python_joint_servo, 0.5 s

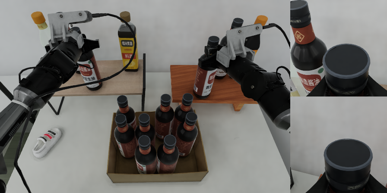R joints 9 86 -76 18 11 -20, 470 -186 333, 92 24 -30, 26 -97 3, 28. L joints -21 91 -89 51 34 -54, 488 231 364, 92 16 -36, 16 -99 -1, 28. Camera -1 -3 708, 61 4 -79, 2 -100 -4
right.servo_j([0.158, 1.500, -1.320, 0.307, 0.200, -0.348])
right.gripper.move(0.028)
left.servo_j([-0.367, 1.580, -1.549, 0.890, 0.597, -0.944])
left.gripper.move(0.028)

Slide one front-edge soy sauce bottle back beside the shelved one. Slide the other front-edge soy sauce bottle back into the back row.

right.servo_j([0.315, 1.497, -1.388, -0.994, 0.375, 0.994])
right.gripper.move(0.013)
left.servo_j([-0.368, 1.733, -1.821, 1.007, 0.658, -0.974])
left.gripper.move(0.013)
